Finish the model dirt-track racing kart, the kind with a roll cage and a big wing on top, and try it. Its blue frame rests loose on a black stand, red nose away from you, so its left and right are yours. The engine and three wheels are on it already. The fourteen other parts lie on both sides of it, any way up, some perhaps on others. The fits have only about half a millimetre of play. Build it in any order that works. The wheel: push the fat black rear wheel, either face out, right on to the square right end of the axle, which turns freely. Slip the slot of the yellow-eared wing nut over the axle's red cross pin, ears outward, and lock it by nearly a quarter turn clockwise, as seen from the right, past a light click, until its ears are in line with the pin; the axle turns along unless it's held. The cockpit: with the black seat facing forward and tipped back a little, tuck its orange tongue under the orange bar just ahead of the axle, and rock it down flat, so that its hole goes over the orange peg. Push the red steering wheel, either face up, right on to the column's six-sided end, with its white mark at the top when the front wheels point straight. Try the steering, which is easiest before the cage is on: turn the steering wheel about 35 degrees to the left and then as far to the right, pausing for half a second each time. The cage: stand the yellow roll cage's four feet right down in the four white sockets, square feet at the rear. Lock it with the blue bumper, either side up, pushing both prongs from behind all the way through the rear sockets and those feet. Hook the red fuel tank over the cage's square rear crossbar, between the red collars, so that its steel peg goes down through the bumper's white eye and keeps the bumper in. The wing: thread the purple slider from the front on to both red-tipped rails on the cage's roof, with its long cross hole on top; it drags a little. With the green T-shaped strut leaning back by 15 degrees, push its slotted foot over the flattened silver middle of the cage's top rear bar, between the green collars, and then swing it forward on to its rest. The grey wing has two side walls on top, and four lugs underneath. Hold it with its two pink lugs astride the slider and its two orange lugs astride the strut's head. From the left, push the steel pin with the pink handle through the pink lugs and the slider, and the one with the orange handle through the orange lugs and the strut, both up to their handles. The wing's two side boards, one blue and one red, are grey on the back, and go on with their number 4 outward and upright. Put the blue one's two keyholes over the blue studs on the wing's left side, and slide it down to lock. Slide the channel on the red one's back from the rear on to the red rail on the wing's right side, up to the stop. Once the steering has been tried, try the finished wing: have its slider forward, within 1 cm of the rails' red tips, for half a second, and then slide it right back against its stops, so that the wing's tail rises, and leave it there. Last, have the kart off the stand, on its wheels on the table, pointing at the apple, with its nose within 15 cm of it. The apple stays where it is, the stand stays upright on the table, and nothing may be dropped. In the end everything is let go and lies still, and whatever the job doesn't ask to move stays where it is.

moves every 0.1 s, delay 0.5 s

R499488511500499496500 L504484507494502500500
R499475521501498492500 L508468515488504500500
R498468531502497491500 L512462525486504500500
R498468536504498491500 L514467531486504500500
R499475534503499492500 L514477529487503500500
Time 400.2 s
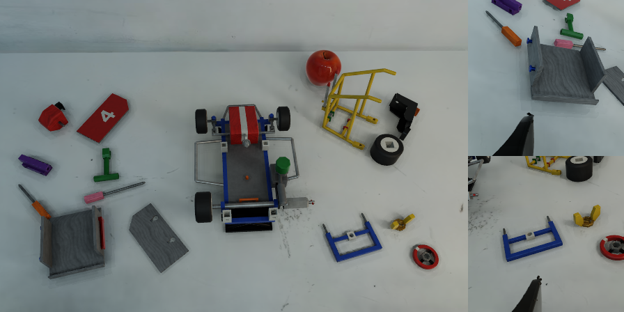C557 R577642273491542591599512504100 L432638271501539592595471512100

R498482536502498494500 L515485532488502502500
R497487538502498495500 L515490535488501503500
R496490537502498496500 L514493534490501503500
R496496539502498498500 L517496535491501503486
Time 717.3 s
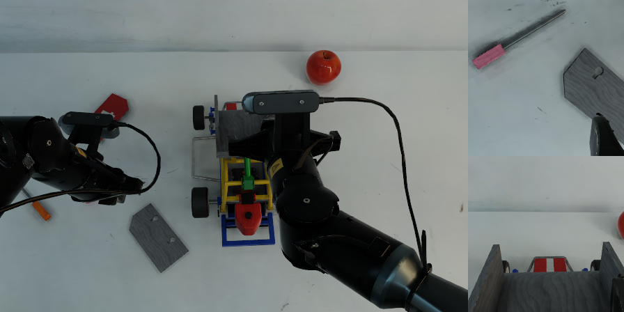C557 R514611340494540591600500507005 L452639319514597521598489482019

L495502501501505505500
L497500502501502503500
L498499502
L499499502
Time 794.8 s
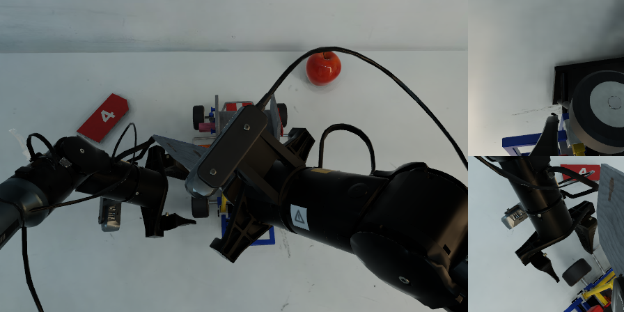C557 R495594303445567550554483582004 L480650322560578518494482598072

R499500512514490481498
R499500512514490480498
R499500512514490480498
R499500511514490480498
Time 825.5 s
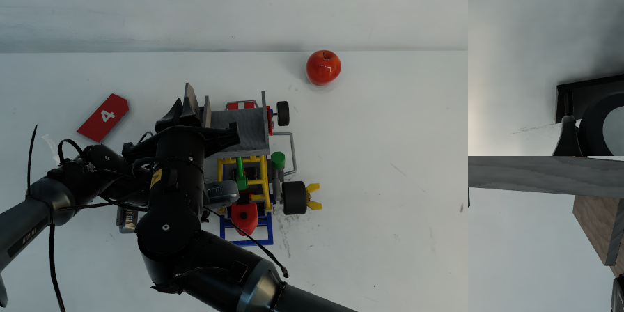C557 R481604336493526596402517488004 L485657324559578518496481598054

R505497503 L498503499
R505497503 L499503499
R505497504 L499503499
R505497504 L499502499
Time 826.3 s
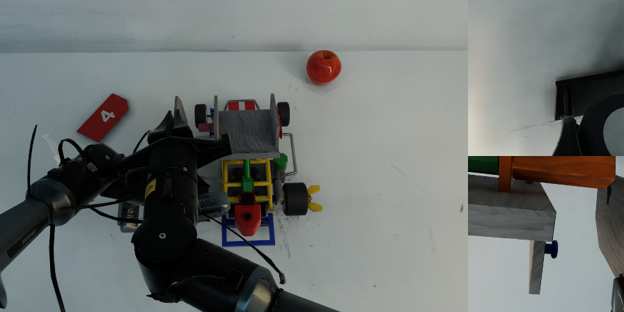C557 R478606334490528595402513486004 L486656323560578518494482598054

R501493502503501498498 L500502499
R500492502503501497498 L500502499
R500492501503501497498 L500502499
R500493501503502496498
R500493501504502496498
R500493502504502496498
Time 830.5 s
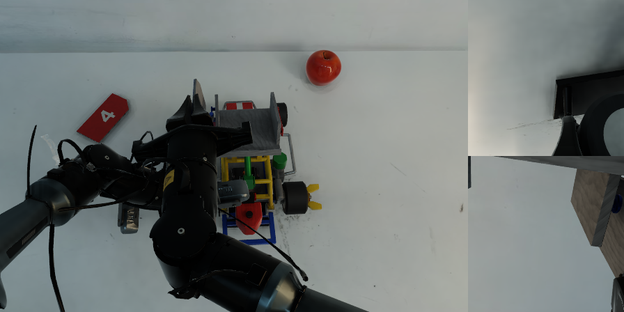C557 R486600336494522597401514491004 L486656324560578518494482598054

R503498501
R502498501
R503498501
R502498501
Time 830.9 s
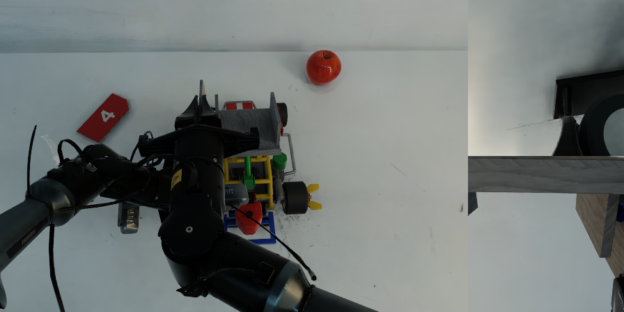C557 R488601336495523597400504494004 L486656324560578518494482598054

R501499501
R500499500
hold
hold
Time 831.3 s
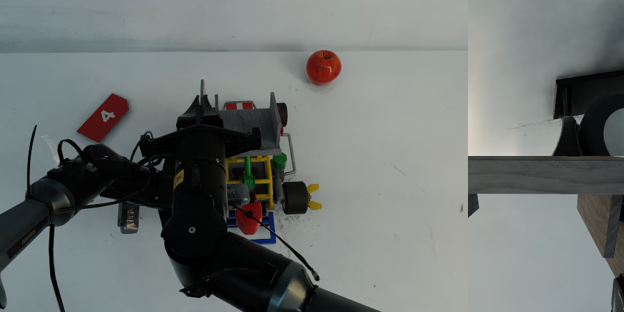C557 R488600336494523597400503493004 L486656324560578518494482598054

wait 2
R498501501500499495498
R495502501501498489498
R493502502501497485498
R491503502501497483498
R494504501501498487498
R498505500500499492498
R500504500500500496498
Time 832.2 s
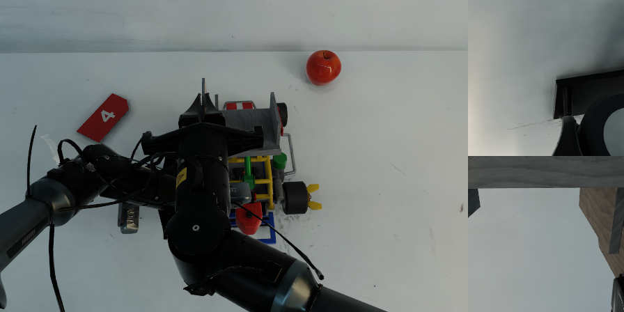C557 R488600336494522597400504492004 L486656324560578518494482598054

R501504500
R501504500
R502504499
R504501500500501501498
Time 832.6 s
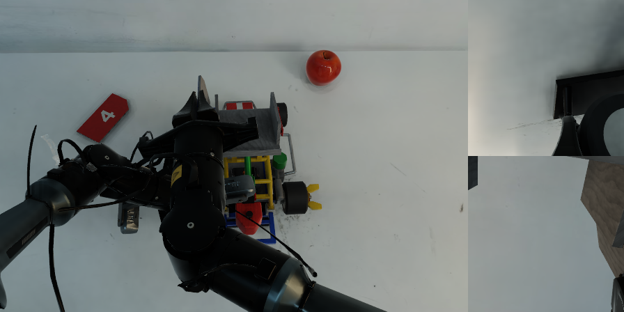C557 R487600337493522597402517489004 L486656324560578518494482598054

R506499501500502504498
R506497501500502504498
R508498501500503507498
R510499502499504510498
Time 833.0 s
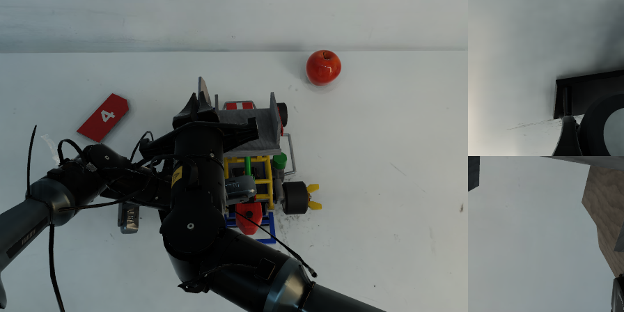C557 R487600337493522597402518489004 L486656324560578518494482598054

R512499502499504513498
R511499502500504511498
R510500502500503506498
R509500502
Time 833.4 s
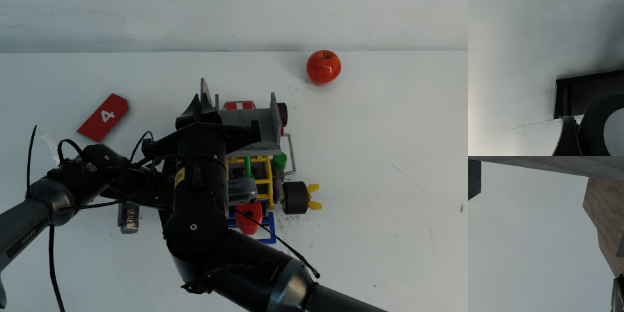C557 R488601337494522597402515490004 L486656324560578518494482598054

R508500502
R508501502
R507501502
R507501502
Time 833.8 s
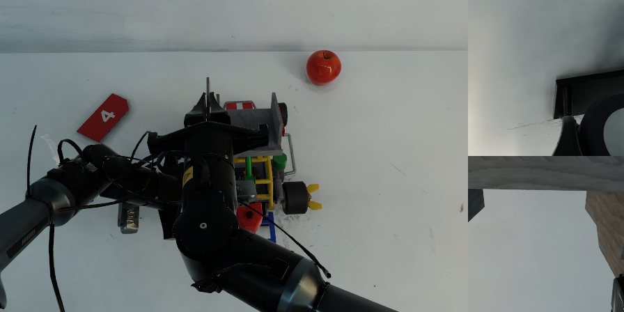C557 R490600337493522597400502493004 L486656324560578518494482598054

R507501502
R507501502
R506501502
R506501502
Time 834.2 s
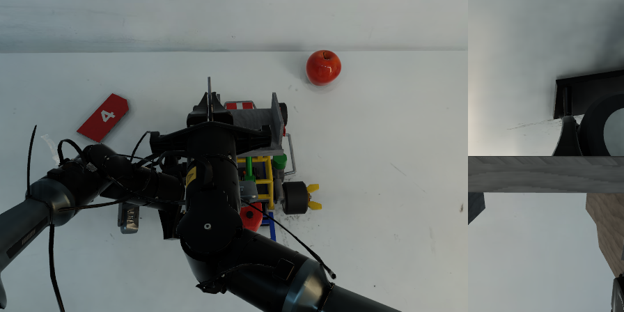C557 R491600337493522597400500493004 L486656324560578518494482598054

R506501502
R505501502
R503501502500501497498
R501501501500501496498
R500502501500500494498
R499502501500500493498
R499502501500500492498
R499502502500500492498
R498502502500501493498
R498502502500501494498
R498502501500501494498
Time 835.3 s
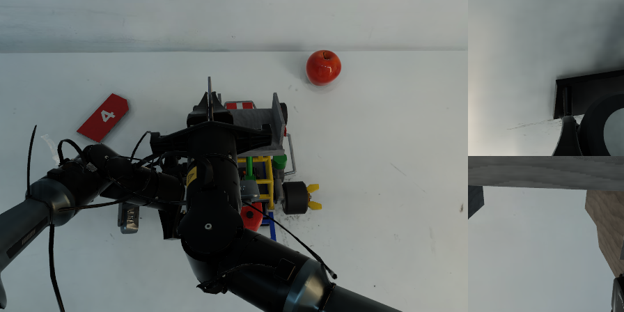C557 R491600337492522597400503492003 L486656324560578518494482598054

R498502501500500494498
R499502501500501495498
hold
hold
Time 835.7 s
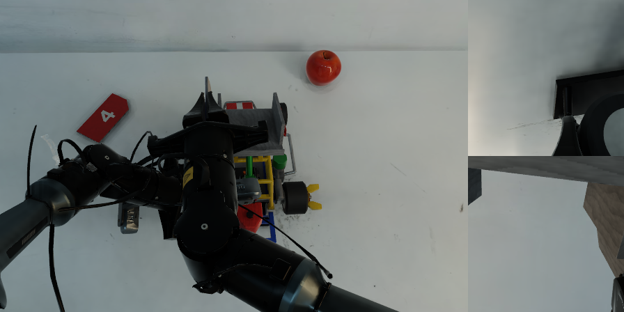C557 R490600337492522597401510490004 L486656324560578518494482598054

hold
hold
R498501499
R498502499
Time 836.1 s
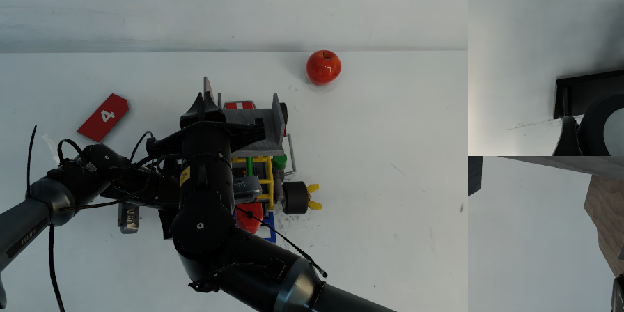C557 R489600337493522597402516489004 L486656324560578518494482598054

R498501499
R498501499
R498501499
R499501499
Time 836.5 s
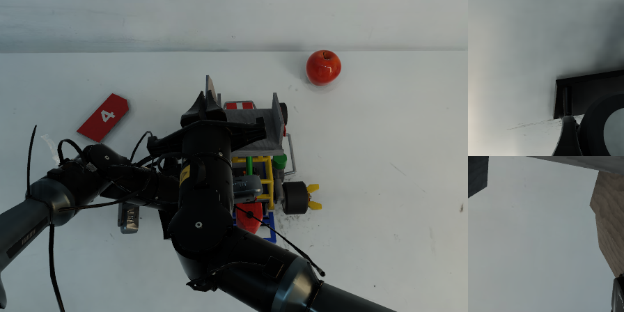C557 R490600338495521598402517491003 L486656324560578518494482598054

R500502499
R501502499
R501501499
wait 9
R499502500
R497502500
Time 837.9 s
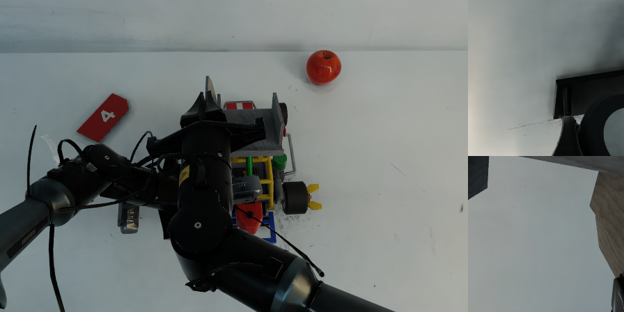C557 R490600337495522597402517491004 L486656324560578518494482598054

R498502500
R498502500
R498502500
R498502500
R498502500
R498502500
R498502500
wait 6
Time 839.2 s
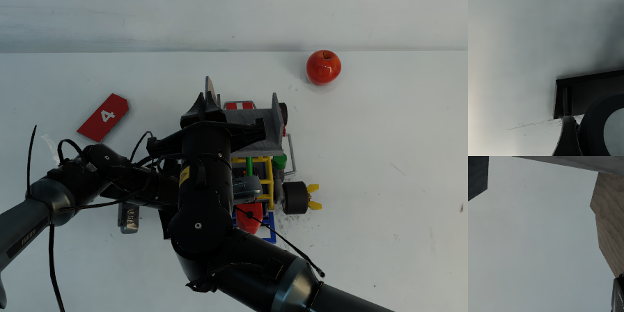C557 R489600337495522597402517491004 L486656324560578518494482598054

hold
R498501500
R498501500
R499501500
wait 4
R498501500500500499498
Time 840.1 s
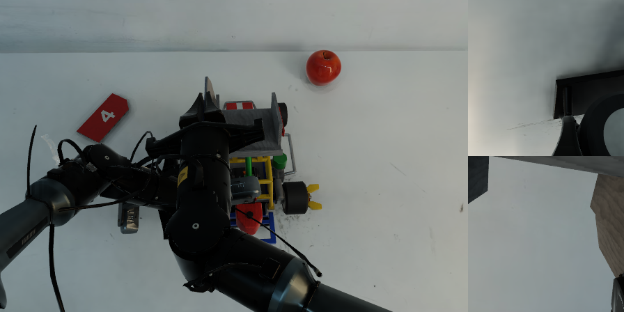C557 R489601337495522597402517491004 L486656324560578518494482598054

R497502500500500498498
R497501500
R499501500
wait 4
R498501500
R497501500500500498498
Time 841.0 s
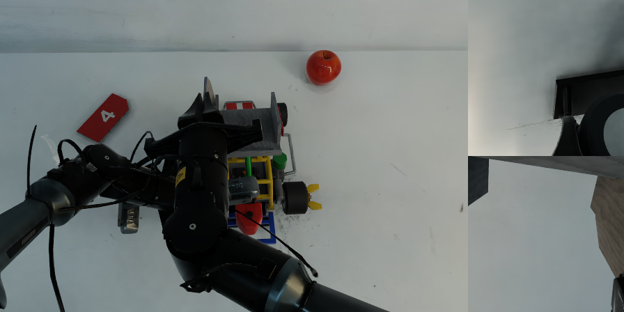C557 R489601337496522598402518492004 L486656324560578518494482598054

R497501500
R498501500
hold
hold
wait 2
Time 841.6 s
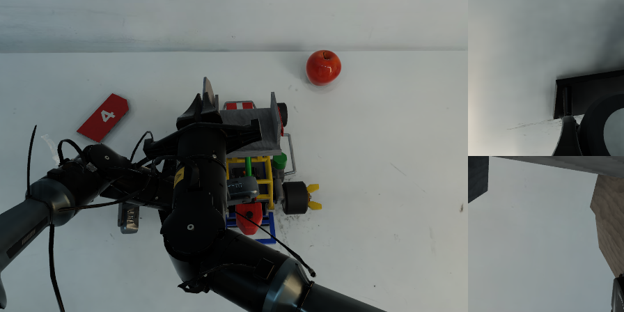C557 R488601337496521598402520492004 L486656324560578518494482598054

R502500500499500506498
R505499500499501511498
R505500499499501511498
R506500499498501513498
R507499499498500514498
R506499499499500511498
R505500499499500507498
R505500499499500503498
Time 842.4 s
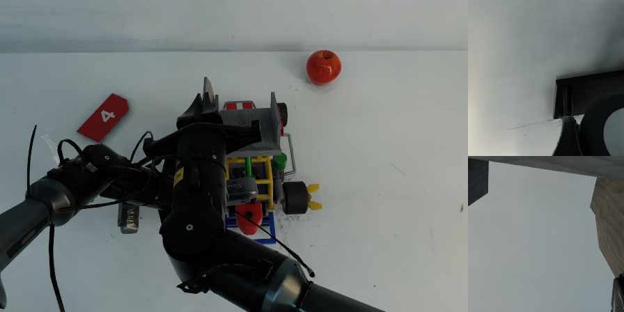C557 R489601337496521598401516493004 L486656324560578518494482598054

R504500499
R504500499
R504500499
R504500499
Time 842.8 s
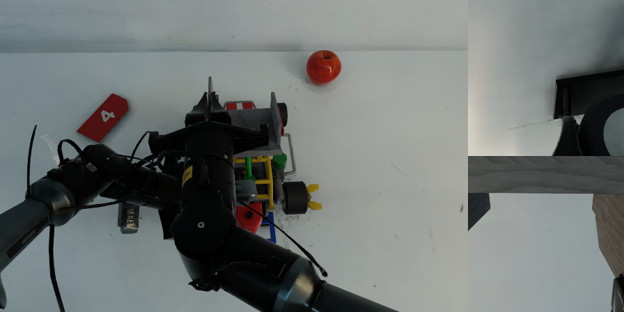C557 R491601337495522597400503494004 L486656324560578518494482598054

R504500499
R504500499
R504500500
R503501500
hold
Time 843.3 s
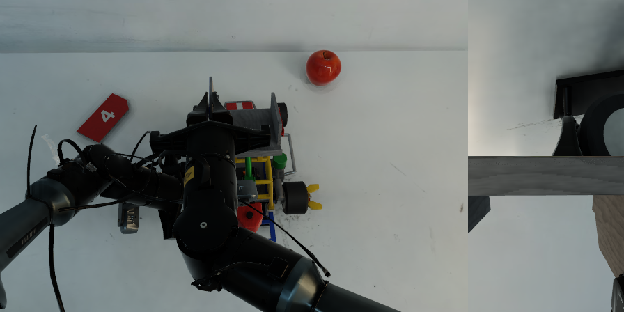C557 R491601337495522597400502494004 L486656324560578518494482598054

hold
hold
hold
R500502499500500501498
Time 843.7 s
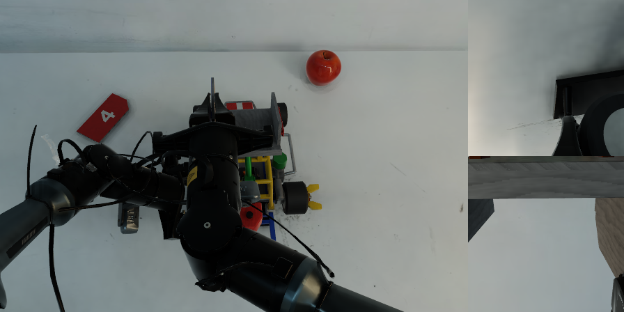C557 R492601337495523597400502494004 L486656324560578518494482598054

R499505499
R499507499499500501498
R498508499
R498509498
R498511498
R498512498
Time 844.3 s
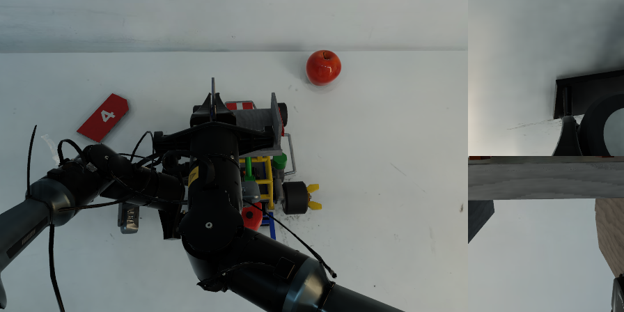C557 R492601337494523597400500494004 L486656324560578518494482598054

R498511498
R498511498
R498511498
R498511498
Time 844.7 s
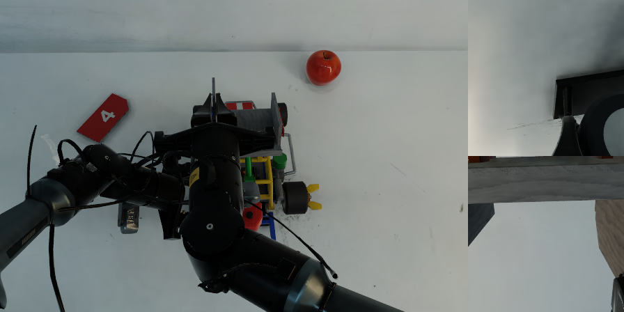C557 R492601337494522597400499494004 L486656324560578518494482598054

R498511498
R498511498
R498511498
R498511498
